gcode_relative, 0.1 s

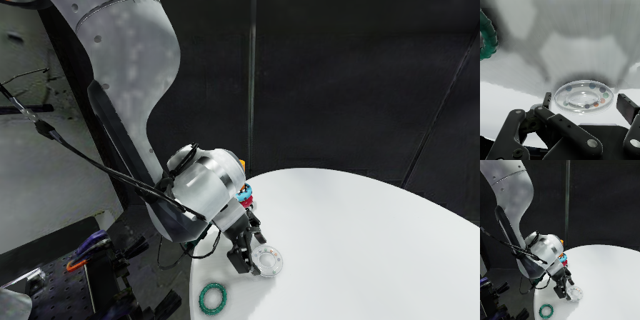R 495 -239 17, 27 -50 -82, 86 50 -2, 88. Camera 254 -417 473, 60 64 -48, 72 -69 -1

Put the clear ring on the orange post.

G91 G1 X1.0 Y-2.1 Z-0.8 A0.0 B0.0 C0.0 S87.9
